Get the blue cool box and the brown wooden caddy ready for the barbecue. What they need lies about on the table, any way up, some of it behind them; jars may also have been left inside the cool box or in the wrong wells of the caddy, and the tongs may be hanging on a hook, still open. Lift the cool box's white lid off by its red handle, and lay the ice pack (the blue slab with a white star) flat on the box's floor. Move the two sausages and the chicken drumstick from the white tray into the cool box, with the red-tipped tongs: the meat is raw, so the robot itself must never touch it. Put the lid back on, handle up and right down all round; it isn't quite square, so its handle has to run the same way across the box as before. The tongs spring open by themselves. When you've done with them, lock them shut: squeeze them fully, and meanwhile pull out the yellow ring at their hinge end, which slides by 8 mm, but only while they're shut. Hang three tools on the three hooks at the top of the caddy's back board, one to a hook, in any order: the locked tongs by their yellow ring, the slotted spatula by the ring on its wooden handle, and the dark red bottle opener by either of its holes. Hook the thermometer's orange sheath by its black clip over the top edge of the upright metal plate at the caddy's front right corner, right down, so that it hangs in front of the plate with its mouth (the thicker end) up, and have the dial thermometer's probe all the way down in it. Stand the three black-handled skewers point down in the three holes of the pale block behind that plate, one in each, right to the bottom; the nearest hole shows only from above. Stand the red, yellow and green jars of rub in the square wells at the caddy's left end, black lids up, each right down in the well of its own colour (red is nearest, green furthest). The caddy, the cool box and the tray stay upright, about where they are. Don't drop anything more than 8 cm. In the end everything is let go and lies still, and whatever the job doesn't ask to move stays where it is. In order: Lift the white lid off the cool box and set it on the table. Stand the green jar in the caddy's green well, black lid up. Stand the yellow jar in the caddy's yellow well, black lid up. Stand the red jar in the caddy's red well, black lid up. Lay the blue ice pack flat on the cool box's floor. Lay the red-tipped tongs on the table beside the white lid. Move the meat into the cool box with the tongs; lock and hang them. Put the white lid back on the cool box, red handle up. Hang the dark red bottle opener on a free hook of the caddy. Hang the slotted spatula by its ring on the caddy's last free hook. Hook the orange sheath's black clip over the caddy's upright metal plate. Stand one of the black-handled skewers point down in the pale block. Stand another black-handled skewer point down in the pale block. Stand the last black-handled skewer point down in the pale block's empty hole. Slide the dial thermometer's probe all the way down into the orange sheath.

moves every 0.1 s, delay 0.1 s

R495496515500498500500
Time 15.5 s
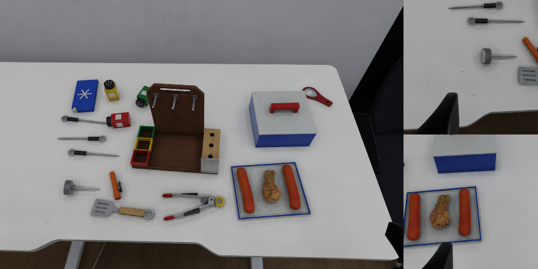C556 R571589272495562578600508501100 L420591272502567574600501496100

R490491530500497500500
R485489551500495500500
R482490565501494500500
R483498573499495500500
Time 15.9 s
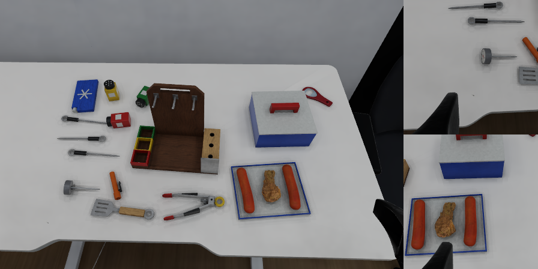C556 R568588282492564576600508505100 L420591272502567574600501496100

R484505575496496500500
R485518571489497499500
R487528566483498497500
R488541556476500496493
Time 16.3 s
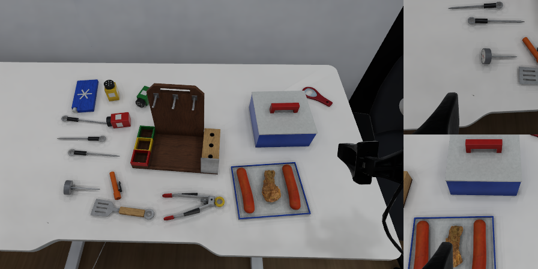C556 R564592305489573568599508507100 L420591272502567574600501496100

R489550547471500494493
R490553546469501493500
R490555546468501492500
R489545552475501493500
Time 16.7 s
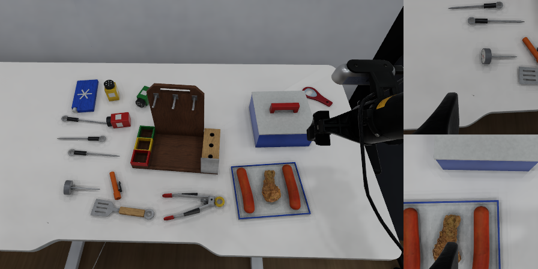C556 R561609322493592539600505505093 L420591272502567574600501496100

R488536558480501493500
R487523564488501495500
R486514567494500497500
R488513561497500498500
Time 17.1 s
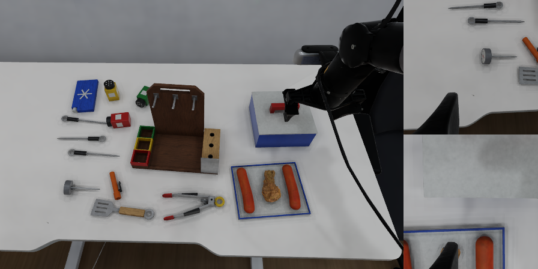C556 R557620344499598519600501503093 L420591272502567574600501496100

R490516554
R495522534
R499526518
R501519506
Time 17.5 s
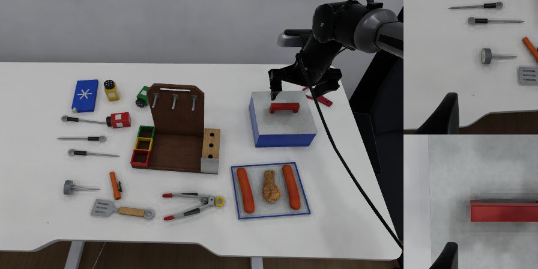C556 R554626360499598518600500503093 L420591272502567574600501496100

R501509503
R500502504
R500500504
R500500504
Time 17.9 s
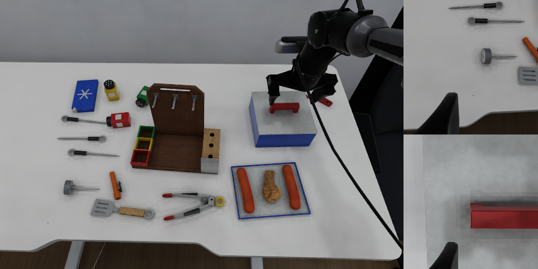C556 R554630361500599516600500503093 L420591272502567574600501496100

R500500503
R500501503
R500501502
hold
hold
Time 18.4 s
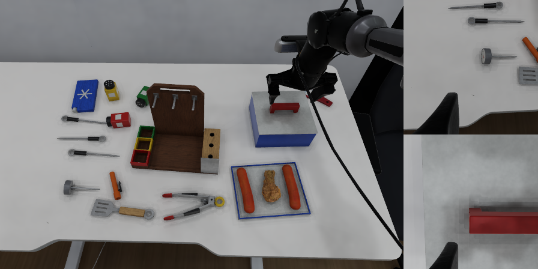C556 R555630361500599517600499503093 L420591272502567574600501496100

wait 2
R497512503
R494524505501500501500
R495529506
R497529505
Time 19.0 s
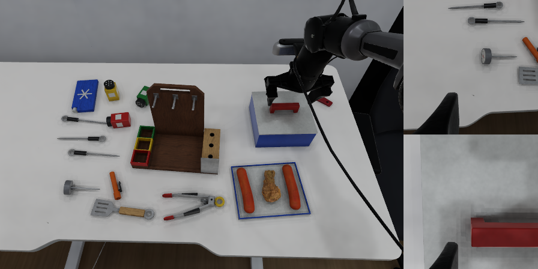C556 R554634363500598518600500503093 L420591272502567574600501496100

R499524502
R500520501
R500512499
R500507498
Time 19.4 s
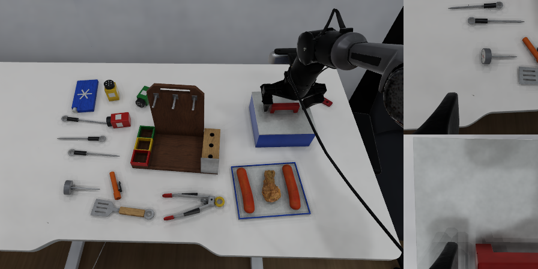C556 R554641365500598518600500503093 L420591272502567574600501496100

R500503497
R500502497
R500502497
R500502497
R500502497499501500460
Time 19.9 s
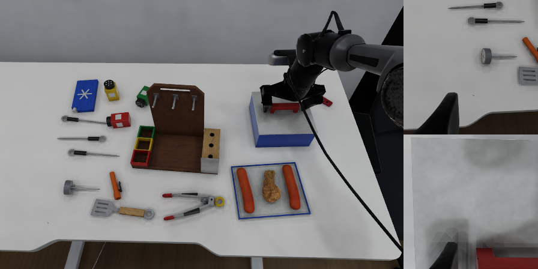C556 R554642365500598518600500503093 L420591272502567574600501496100

R500501498499501500460
R500501499499501501460
R500500499499501500460
R500500499499500500460
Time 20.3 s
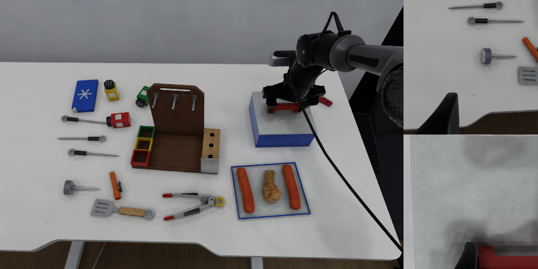C556 R554642364500598518600500503072 L420591272502567574600501496100

R500500499499500500460
hold
hold
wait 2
R500489500
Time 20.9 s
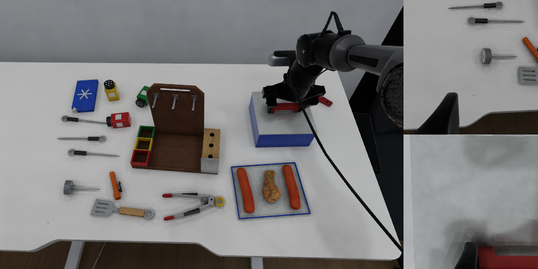C556 R554642364500598518600500503072 L420591272502567574600501496100

R500478499
R515465497501502499490
R529453495502504499490
R552461491504507497490
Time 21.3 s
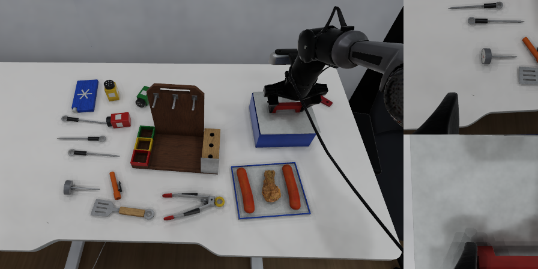C556 R555638362500599515600499502072 L420591272502567574600501496100

R570477485505509495490
R578496476503509493490
R579506473503508492490
R571514468503507493490
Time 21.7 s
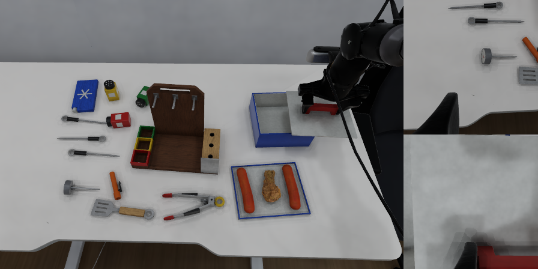C556 R575634354506599513599495490072 L420591272502567574600501496100

R565519464503507495490
R540530468505508503490
R520539473507509509490
R506535487507506508490
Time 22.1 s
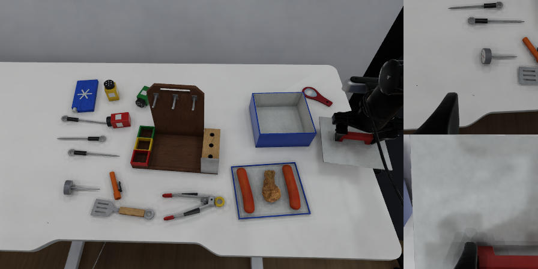C556 R593644339509599511598494481072 L420591272502567574600501496100

R501531498506503504490
R501521504505500500490
R502513506504499499490
R502510505503499499490
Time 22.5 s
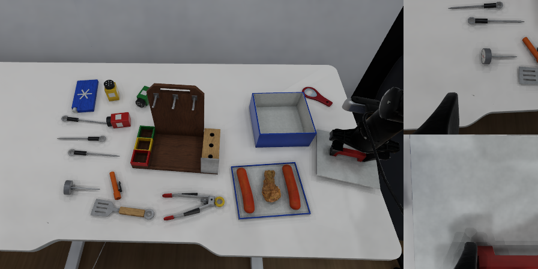C556 R593654336503599514597500476072 L420591272502567574600501496100

R501511505503499499490
R501507505503499499490
R501503504
R501503502
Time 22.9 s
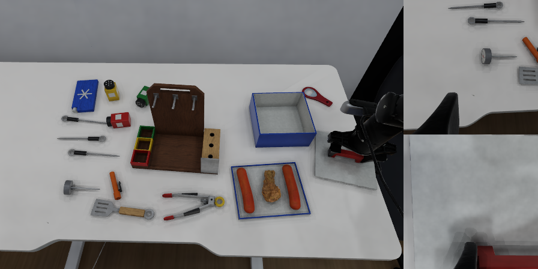C556 R593657337504599516597500476072 L420591272502567574600501496100

R500502501
R500502501
R500502501
R500502500
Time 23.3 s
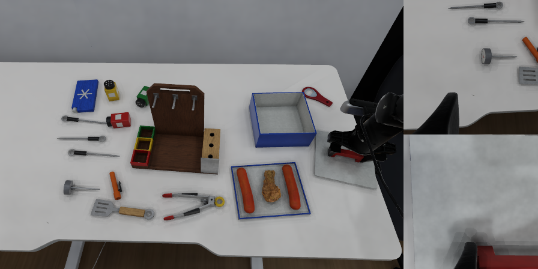C556 R593657338504599516597500476072 L420591272502567574600501496100

hold
hold
hold
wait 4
R500502500500499500516 L500503517495501500500
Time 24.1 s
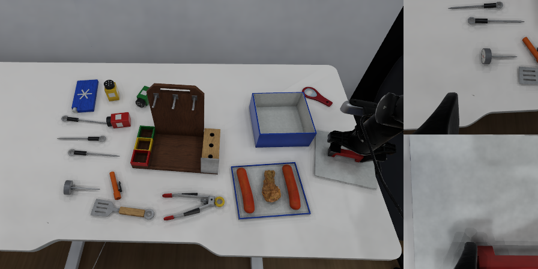C556 R593657338504599517597500476072 L420591272502567574600501496100

R500502500500499500516 L500506533491501499500
R501491498500499500513 L503516552486502500500
R501477496 L506525563484503500500
R500459486 L509532568484504500500
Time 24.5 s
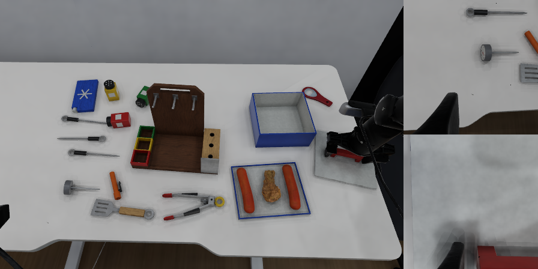C556 R593657337504598517597500477086 L420594283503576565600501495100

R499446476 L514535569486503500500
R496451456501500500500 L513536569489501500500
R494460440501498500500 L514536569491500499500
R494465432503496500500 L511534571495498498500
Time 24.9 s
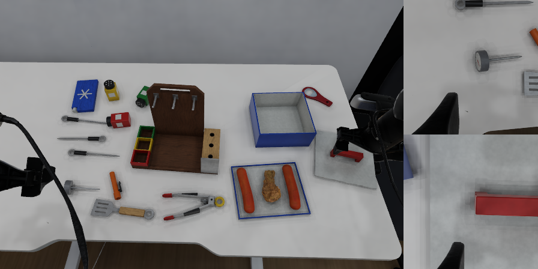C556 R591643328503598518598501478086 L424608304504588547600500492100

R495465433506494500500 L510535572497498498500
R496463443510492499500 L509536571500498499460
R495464451511490499500 L508536571503499499460
R495470463510490498500 L510536571506502500469
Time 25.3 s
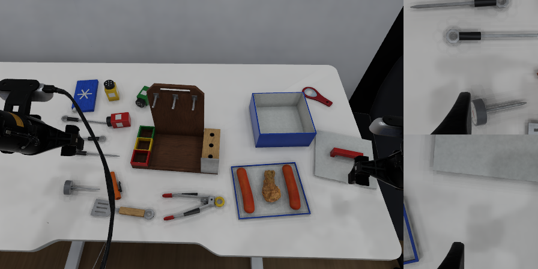C556 R588632307502597525599501487086 L428621326504591541600499494076

R494478470508491498500 L513535572509505500488
R495487481505495499500 L518531573513509500500
R497493491502498500500 L523527573516512500500
R499496496 L532523572519515498500
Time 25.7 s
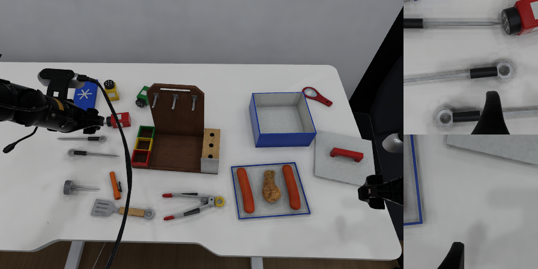C556 R586625298502594534600499497086 L433634348506588548599499488054

R500497497 L540521569520519498500
R500497497 L544521560519519496500
R499497498 L545521551516518494500
R499498498 L535519537511512495500
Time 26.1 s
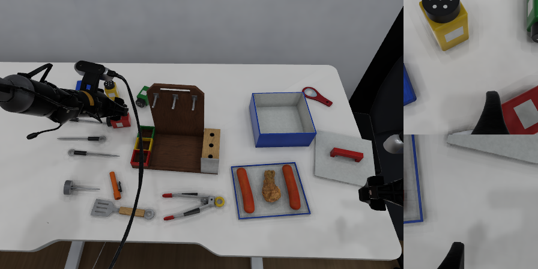C556 R586625298501594534600500497086 L444644369519577561595501470054

L526517528506507496500
L515510517503503498500
L509503509
L507499504
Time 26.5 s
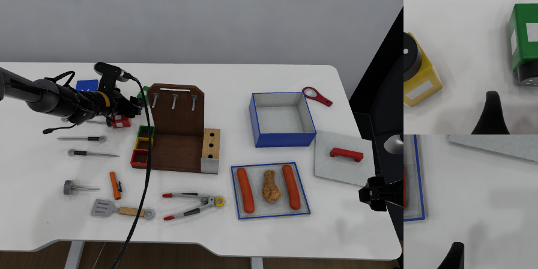C556 R586625297501594534600500496086 L450650377526572564593500463054

L507498503
L507498503
L506498503
L505498503
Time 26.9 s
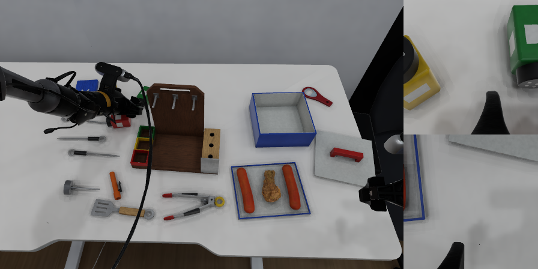C556 R586625297501594534600500496086 L451650377526572564593500462054

L503499502
hold
hold
hold
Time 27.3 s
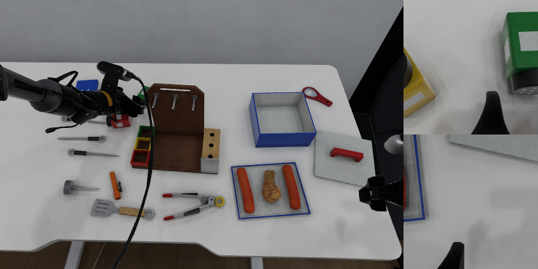C556 R586625297501594534600500496086 L452650377527571565592500461054

hold
L505508509
L511516518500501500500
L512520521
L510522518
L506519513
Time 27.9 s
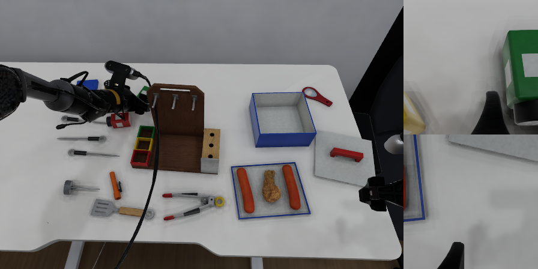C556 R586625297501594534600500496086 L456654383528570566592499461054

L503516509
L501510504
L499506501
L498503499
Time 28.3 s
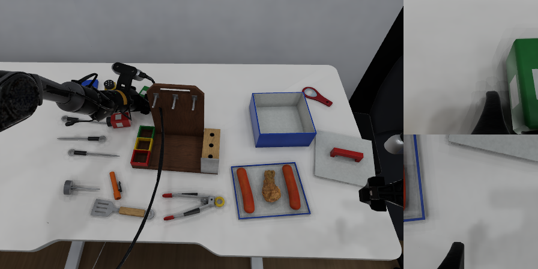C556 R586625297501594534600500496086 L457659387528570565592499461054

L498502498
L498502498
L498502498
L498502498499500501460
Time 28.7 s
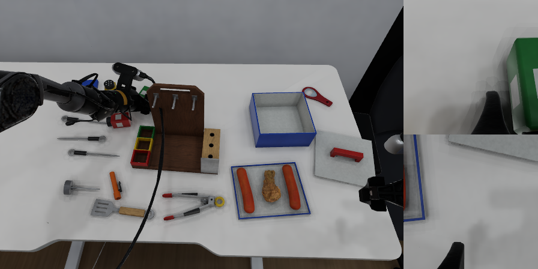C556 R586625297501594534600500496086 L457659387528571565592499461054

L499501499500500501460
L499500500500500501461
L500500500500500501469
L499500500500500500469
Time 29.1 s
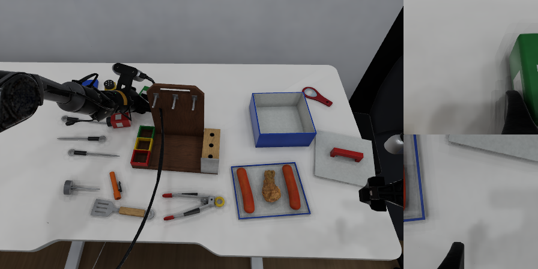C556 R586625297501594534600500496086 L457659387528571565592500461032

L500500500500500500469
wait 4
L500489499
L500478499
L490461503500495500490
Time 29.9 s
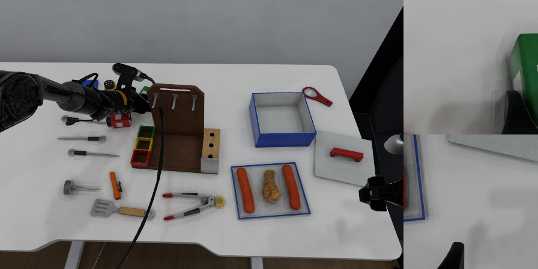C556 R586625297501594534600500496086 L457659386527572564592500461032

L482446508500490500490
L467441509498479498490
L453443507495470496490
L454456498490466491490
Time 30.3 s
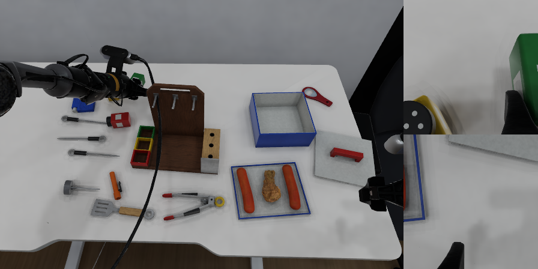C556 R586625297501594534600500496086 L451644388517574565597500474032

L460467490486465486490
L473481481483467482490
L482488477482469479490
L491492475482471478490
